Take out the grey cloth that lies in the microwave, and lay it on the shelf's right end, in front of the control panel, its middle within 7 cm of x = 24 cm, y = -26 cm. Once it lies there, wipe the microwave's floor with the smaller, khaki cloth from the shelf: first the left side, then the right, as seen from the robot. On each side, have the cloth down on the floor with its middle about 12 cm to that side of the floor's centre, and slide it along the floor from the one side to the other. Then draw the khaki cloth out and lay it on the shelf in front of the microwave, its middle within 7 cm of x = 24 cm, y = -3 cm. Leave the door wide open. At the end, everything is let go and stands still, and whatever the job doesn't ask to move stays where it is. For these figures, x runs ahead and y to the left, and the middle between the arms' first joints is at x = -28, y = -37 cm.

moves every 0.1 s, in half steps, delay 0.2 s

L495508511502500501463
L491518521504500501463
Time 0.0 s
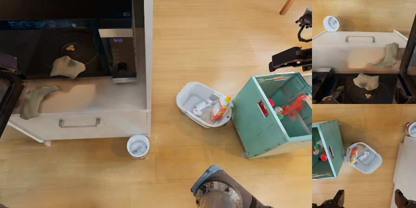C559 R588585333499589547400501498088 L406584324498588547400501493088

L480544552511498502463
L467568579516496501490
L455596612522494503477
L444618636528494504493
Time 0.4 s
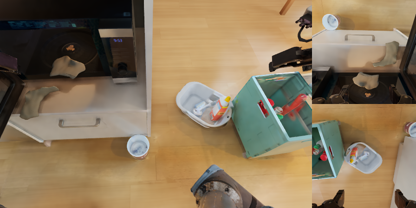C559 R588585333499589547400501498088 L405587328497587550400501493058

L436632652531494504500
L430640660533494505500
L428646663536492504500
L427648665536492504500
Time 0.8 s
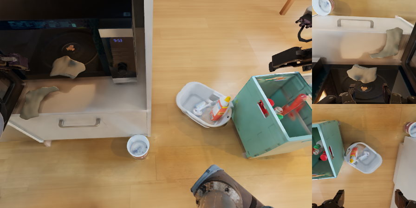C559 R588585333499589547400501498088 L399601345495580559400501490051

L431640656534492506500
L436632644532494507500
L448606614526494505500
L459582588519496503500
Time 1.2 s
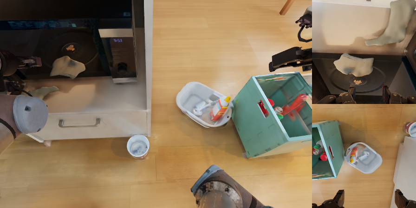C559 R588585333499589547400501498088 L391616363492572569401501488051

L473554556513498502500
L483534532506498502500
L491518518
L494508508
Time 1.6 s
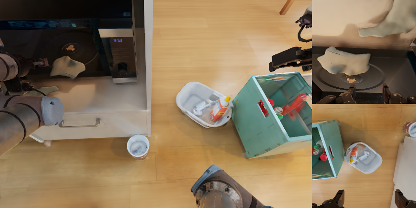C559 R588585333499589547400501498088 L386627375489565575401500486051

L497504505
L498500503
hold
hold
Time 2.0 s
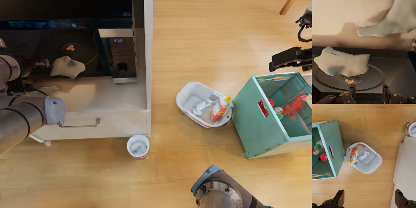C559 R588585333499589547400501498088 L386628376489565575401500486051

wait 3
L499508504
L498516511501500498500
L495538530502500494500
L492558548501500491500
L492578562502500489500
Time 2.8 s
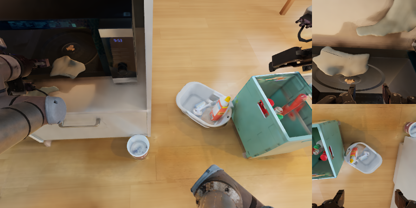C559 R588585333499589547400501498088 L385629377489565576401500485050

L490590573502500487500
L492590562502500489500
L493584551501500491500
L496570536
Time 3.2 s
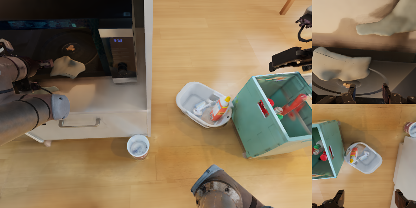C559 R588585333499589547400501498088 L384638384492565576401504485050

L497558522
L498540513
L500524507
L501514503
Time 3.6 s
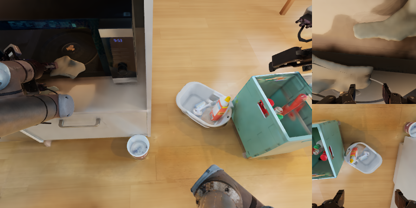C559 R588585333499589547400501498088 L383646389493564576401507485050

L502506501
hold
hold
L500504500
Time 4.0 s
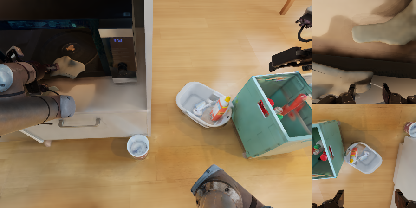C559 R588585333499589547400501498088 L383648389493564576401507485050

L500506500
L500508500
L500508500
L500510500
L500500500
hold
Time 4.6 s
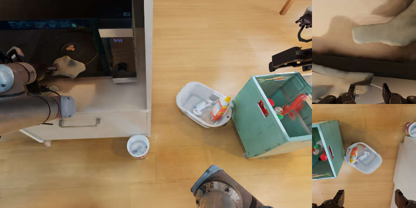C559 R588585333499589547400501498088 L383648389493564576401507485050

hold
L500494500
L500492500
L500492500
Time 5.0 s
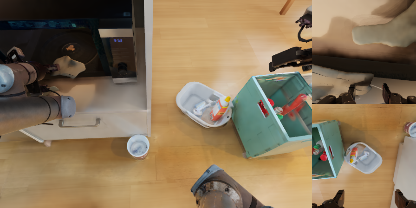C559 R588585333499589547400501498088 L383649389493564576401507485050

L500494500500500500460
L500494500502500501460
L500496500502500501460
L500496500
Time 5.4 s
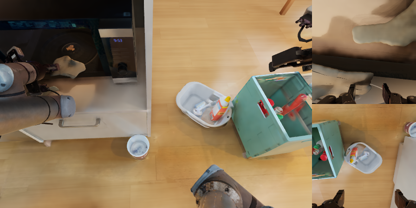C559 R588585333499589547400501498088 L383648389493565576401507485050

L500498500500500500464
L500500500500500500480
L500500500500500500490
L500500500500500500490
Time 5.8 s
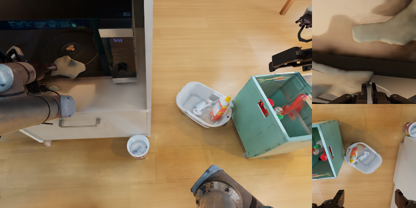C559 R588585333499589547400501498088 L383648389493564576401507485011

L500500500500500500492
L500500500500500500492
L500500500500500500492
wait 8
L501488496499500502492
L501474491499500504492
L506444473499502509492
L511418457498502513492
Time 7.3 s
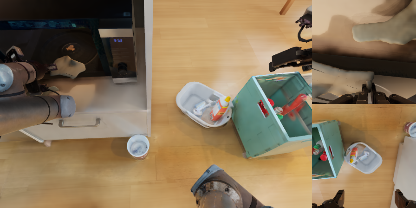C559 R588585333499589547400501498088 L383647389493564576401507485008

L528400418498504513492
L540390385498506511492
L564390360500508507492
L583392346499510504492
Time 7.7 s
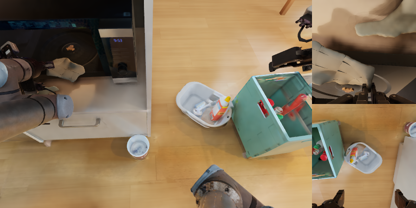C559 R588585333499589547400501498088 L385639384491564576401502486008

L620408359499514502492
L648424377499518502492
L681448411498522499492
L702466441498524499492
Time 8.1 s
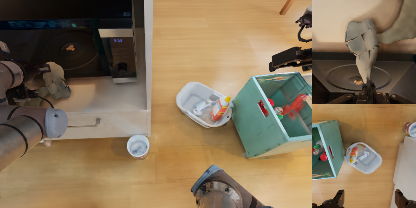C559 R588585333499589547400501498088 L397624366493564576400500491008

L718478464497526501492
L725486479497528501492
L731490485497528501492
L733490488497528501492
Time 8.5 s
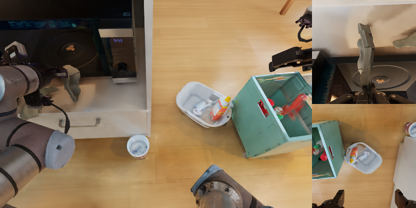C559 R588585333499589547400501498088 L422620359501565576400500502008

L735490490497528501492
L735488492497530501492
L721490492497528501492
L704492493497526501492
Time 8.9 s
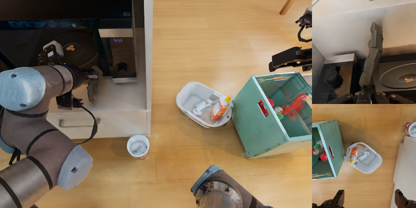C559 R588585333499589547400501498088 L449619358510566574401500513008

L662494494498520499492
L625496496498514499492
L580498498500508500492
L549498499
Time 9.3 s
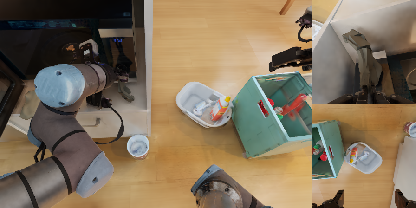C559 R588585333499589547400501498088 L472618357517567572403500524008

L526498500
L513500499
L507500500
hold
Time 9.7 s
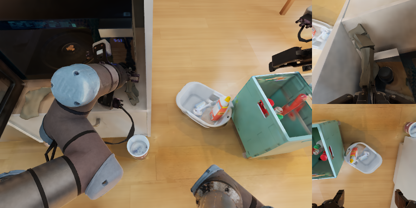C559 R588585333499589547400501498088 L477618357519567572403500525008

hold
hold
L492508502
L483516503500498500492
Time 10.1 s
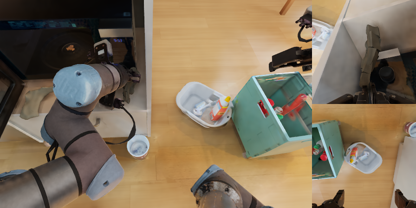C559 R588585333499589547400501498088 L478618357519567572403500525008

L462540506500494500492
L443566510500490500492
L426590514500484500492
L415608516500482500492
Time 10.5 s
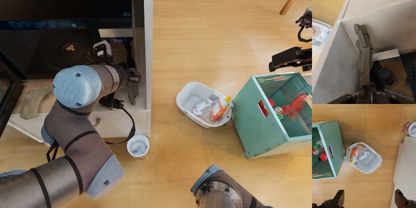C559 R588585333499589547400501498088 L476621357518567573403500524008

L411618518500480500492
L410626520500478500493
L412626521500478500493
L414628522500478500493
